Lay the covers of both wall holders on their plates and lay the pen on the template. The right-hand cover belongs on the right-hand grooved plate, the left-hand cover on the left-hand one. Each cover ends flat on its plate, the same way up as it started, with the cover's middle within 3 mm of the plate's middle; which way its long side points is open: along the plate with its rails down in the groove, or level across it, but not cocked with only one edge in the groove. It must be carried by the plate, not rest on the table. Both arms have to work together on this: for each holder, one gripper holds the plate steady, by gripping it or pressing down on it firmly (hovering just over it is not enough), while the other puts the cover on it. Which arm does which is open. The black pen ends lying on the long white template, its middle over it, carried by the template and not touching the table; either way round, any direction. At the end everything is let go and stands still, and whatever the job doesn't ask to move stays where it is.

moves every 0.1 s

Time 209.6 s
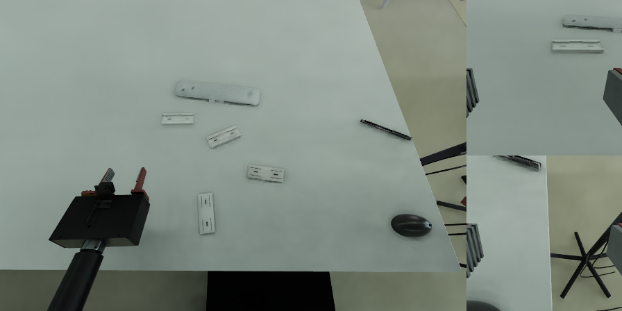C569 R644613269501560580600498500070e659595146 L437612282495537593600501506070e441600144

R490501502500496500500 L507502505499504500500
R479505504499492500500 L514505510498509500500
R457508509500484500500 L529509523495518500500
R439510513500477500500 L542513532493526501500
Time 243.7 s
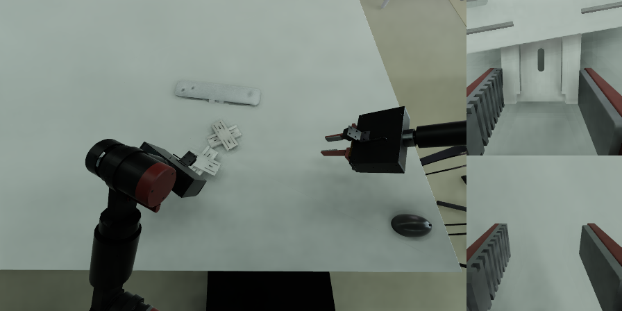C569 R567621307442578523537500593039e644593235 L471634288515597521581500442040e449602217

R565488522497502494500e524484514 L485499526500506500490
R566488521497502493500 L485499526500506500490
R565488521498502493500 L485499525500506500490
R565488522498501493500 L485499525500506500490
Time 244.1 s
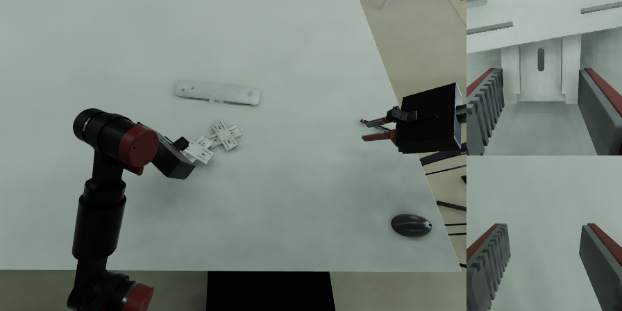C569 R594617316451584521539499592039e654585242 L464634299517597519575500434040e443598225

R565488521497501494500 L485499526501506500490
R565489521497502494500 L485499526501505500490
R565491520497502493500 L485499525500505500490
R547491515498502495500e507481512 L485498525500506500490
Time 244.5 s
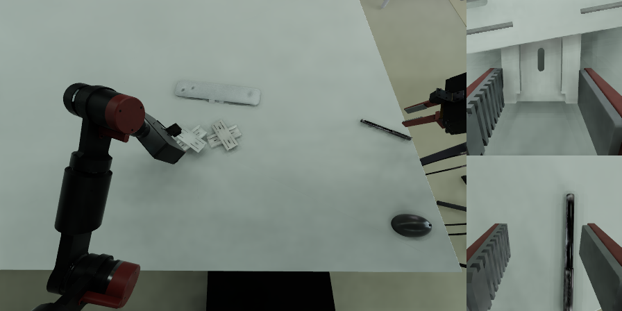C569 R621613325459589519541499591039e662575248 L458634309518597518569500428040e438591233

R531491511499502497500e500486509 L485498526500506500490
R513501505 L485499526500506500490
R503511501 L485499526500506500490
R500509501 L485498526500506500490
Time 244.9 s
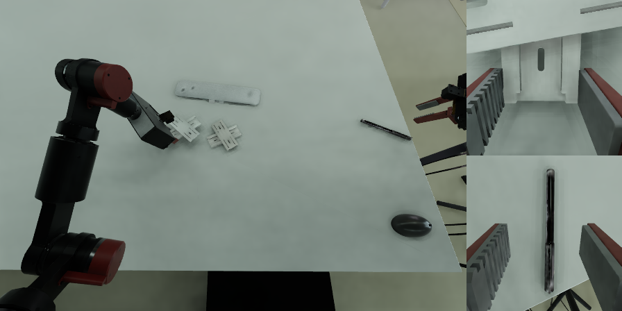C569 R626613327461590519542499591039e663573249 L451635319520597515562500421040e433583241

R500506500 L486498526500506500490
R500503500 L486498525501505500490
L486498524501505500490
Re493502501 L489501519500504500490
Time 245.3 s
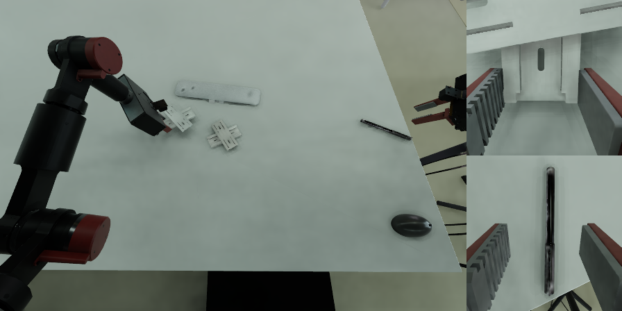C569 R626614327461590519542499591039e662574249 L445635329521597514555500417040e431572249

Re492502502 L493503514500503500490
L496507508
L498509504
L500510501
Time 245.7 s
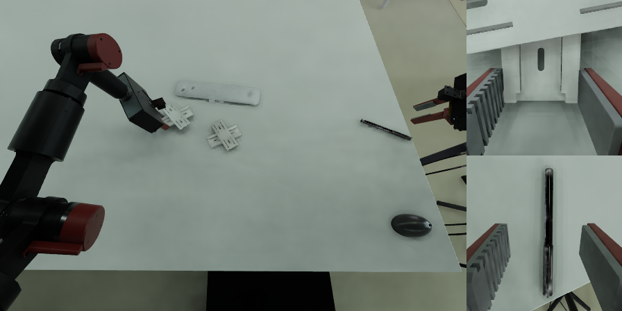C569 R626615328461590519542498591039e661574249 L443638332521597513554500416040e431568252

L500510501
L500508500
L501506499
L501503500500501500519
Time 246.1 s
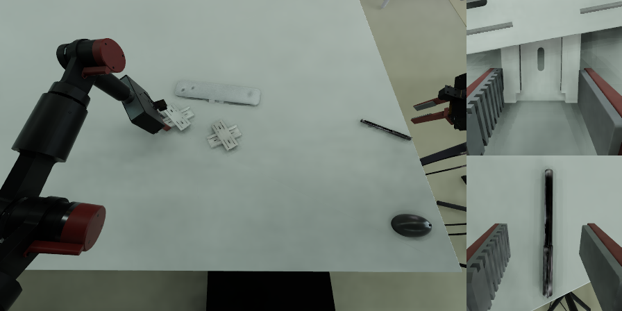C569 R626614328461590519542499591039e661575249 L443640332521597514553500415041e432568252

Re493501502 L500500501500501500519
Re493501502 L500500500500500500516
hold
hold
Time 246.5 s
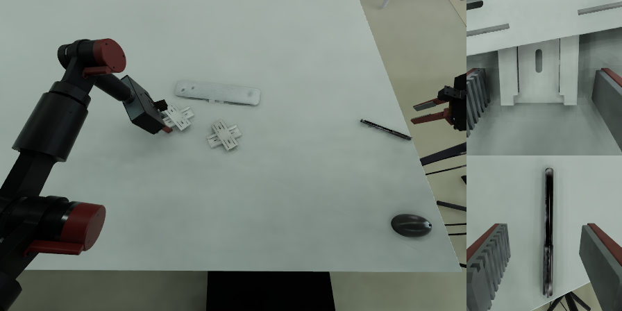C569 R626615328461590519542499591039e659575249 L443641332521597514553500415057e432567252

hold
hold
hold
hold
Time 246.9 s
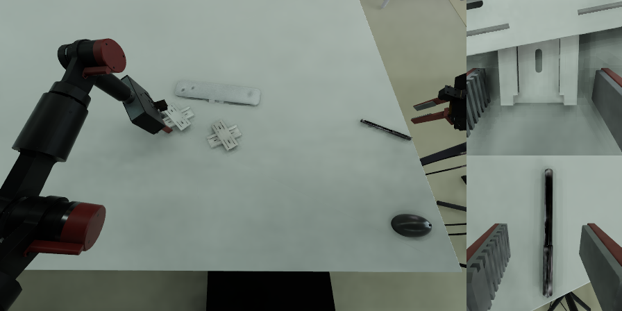C569 R626615328461590519542499591039e659575249 L443641332521597514553500415057e432567252

R503509499
R506519498
R508524498
R508523498
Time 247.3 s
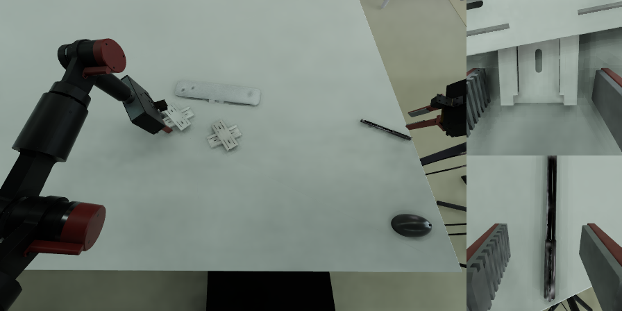C569 R628622326461590518541499591039e660578247 L443641332521597514553500415057e432567252

R507523498
R507523498
R508523498499501500500
R508523498
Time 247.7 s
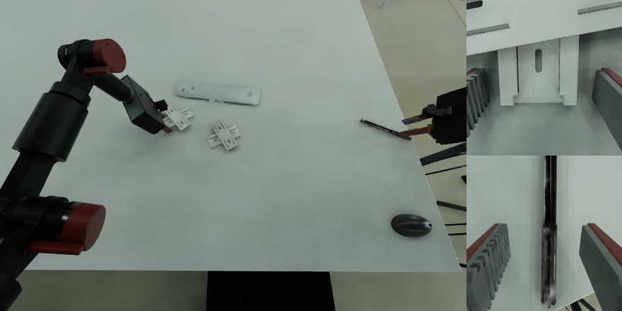C569 R631632326461591518542500591039e660580244 L443641332521597514553500415057e432567252

R504519499
R501516499
R500511500
R500508500
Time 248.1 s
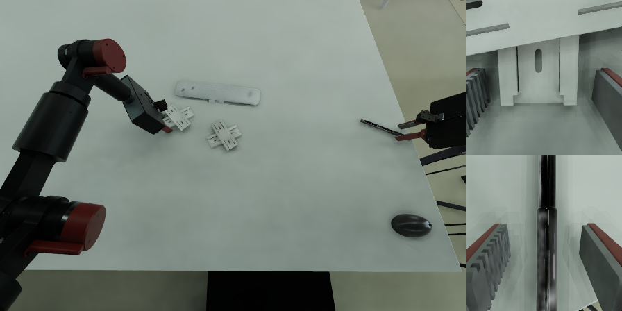C569 R633638326462591518542500591039e660582243 L443641332521597514553500415057e432567252

R500505500
R500503500e494502501
Re494501501
hold
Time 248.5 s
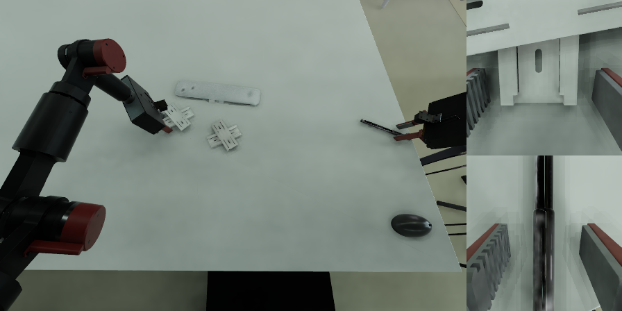C569 R633639326461590519542499591039e659582243 L443641332521597514553500415057e432567252

hold
hold
R500502500
R500503500
R500503500
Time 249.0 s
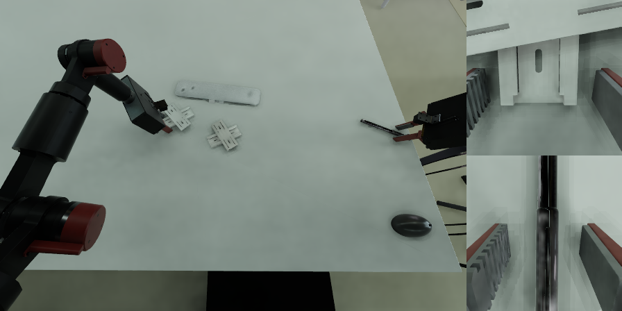C569 R633639326461590518542500591039e659582243 L443641332521597514553500415057e432567252

R500503500
R500504500
R500504500
R500500500
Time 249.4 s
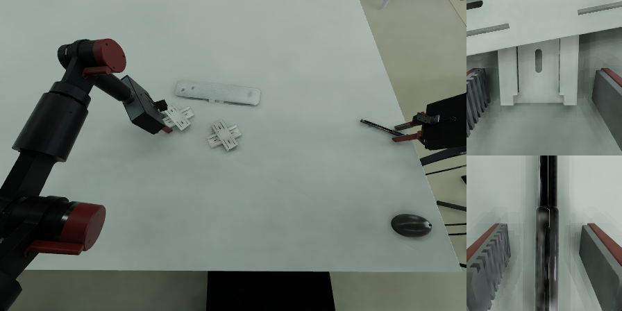C569 R633640326461590518542500591039e659583243 L443641332521597514553500415057e432567252

R500500500
R501500500
R500499500
R500500499
R500500499500500500461
R500499500500500500461
R501499500500500500471
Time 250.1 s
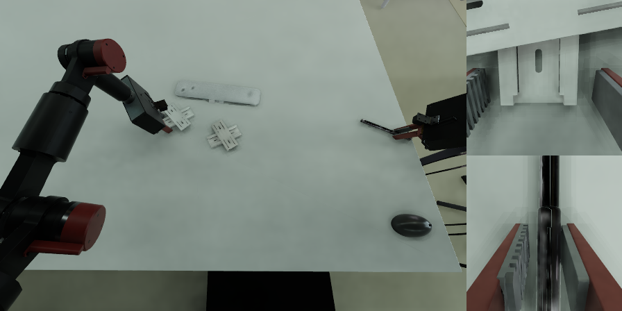C569 R632640326461590518542500591014e659583242 L443641332521597514553500415057e432567252

R501500500500500500483
R500500500500500500489
R499500500500500500489
R500500500500500500489
R500493500 L500494500
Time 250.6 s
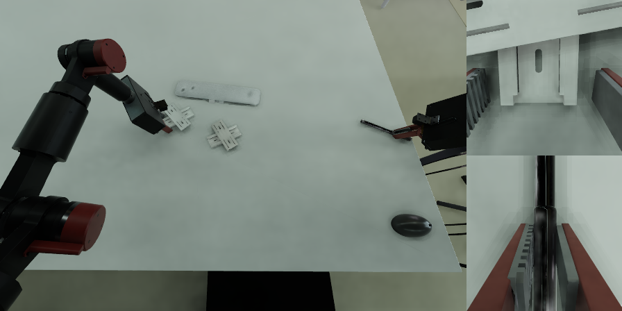C569 R632640326461590518542500591012e659583243 L444640332522597513553500415057e432568252

R500487500 L500487500
R490482497500498500490 L509482497501502498500
R479478495500497500490 L518480493502503496500
R458483489500494500490 L538485486505506491481
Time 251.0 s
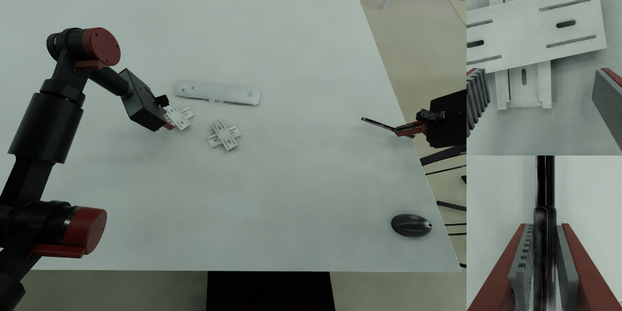C569 R626632324461590517539499592012e657583243 L450632331526595516550501413054e432571249

R438490483500490500490 L554492479507510487481
R430496481500489500490 L560499475506511486489
R431499481500489500490 L560501476505511486500
R431500481500489500490 L560498476505511485500
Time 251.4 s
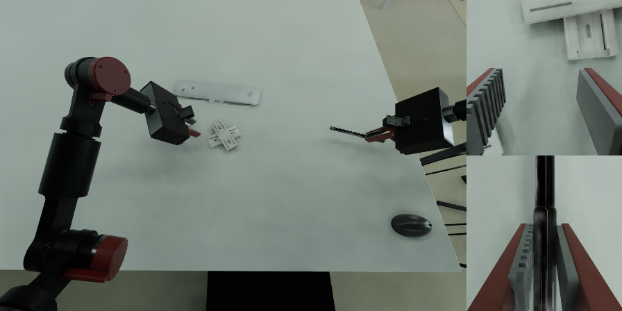C569 R598630316458590511525499597012e644586243 L475631322548586518535500406040e436584240

R431500482500489500490 L561493476505510485500
R430500481500489500490 L561491476504510485500
R430500481500489501490 L561490476503511484500
R431500481500489501490 L560489477502511484500
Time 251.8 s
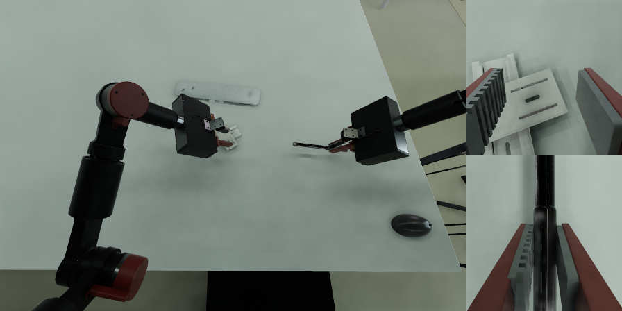C569 R569631307457590503509500600012e629586244 L501627312568572514520500402039e443591234

R431500481500489500490 L560488477502510484500
R449499486500492500490e464492500 L560488477502510484500e527507491
R468498492500495500490e475494499 L560488476501511484500
R486502496 L545490483500508488500
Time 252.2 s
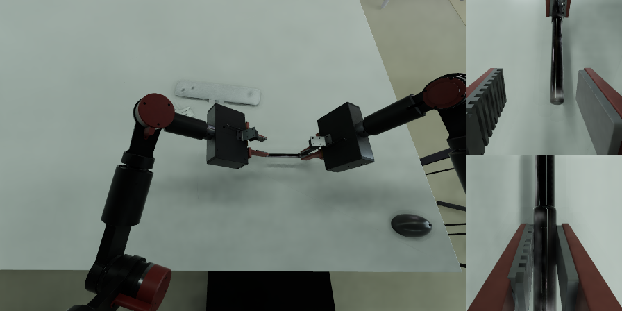C569 R551631301457590499499501600012e617583244 L525621304584554504505500400039e453593232

R496506499 L528494489500504493500
R499505500 L513504495500502497500
L504512499
L500510500
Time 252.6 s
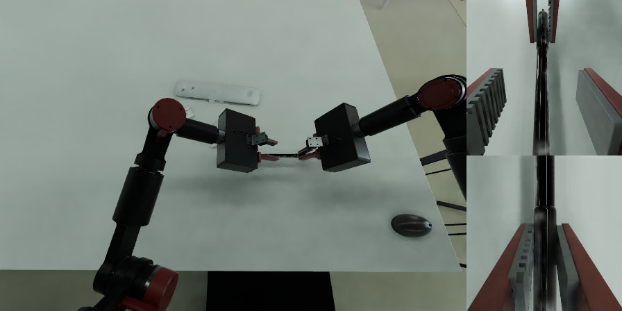C569 R550632301457590499498500600012e616583244 L531623302587550502502500400039e456594231

L500506500
L500502500
hold
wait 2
L504504500
